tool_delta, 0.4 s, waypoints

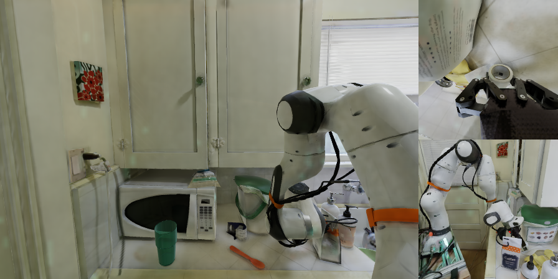R 373 528 731, 17 85 50, -96 26 -11, 58. Camera 552, 0 11 99, 100 1 0

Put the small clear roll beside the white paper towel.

R500500500500500500466
